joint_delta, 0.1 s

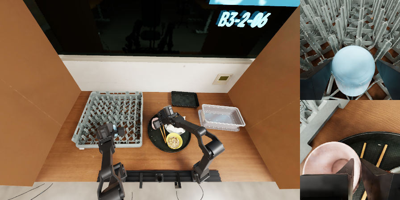R joints 27 102 61 -11 -10 -2, 378 -15 79, 44 43 -79, 57 -81 -12, 6. L joints 25 62 21 2 11 10, 291 342 99, 77 15 -62, 17 -99 -2, 66. Camera -77 79 901, 63 -2 -78, 0 -100 2

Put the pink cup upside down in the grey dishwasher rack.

R499498501497499499494 L500500500500500500502
